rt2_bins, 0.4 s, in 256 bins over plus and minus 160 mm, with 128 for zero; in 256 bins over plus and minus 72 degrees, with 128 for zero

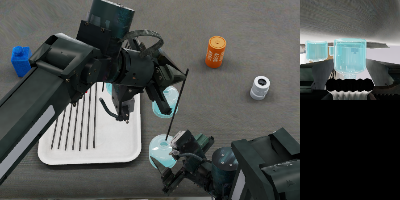R 406 -39 48, 64 73 -26, -76 65 -2, 68. L 411 -59 328, 30 -74 -60, -93 -36 -1, 2. Camera -3 -9 879, 55 1 -83, 1 -100 0

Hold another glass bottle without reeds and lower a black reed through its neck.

0 128 128 128 128 128 128 96 127 130 102 128 128 128 255
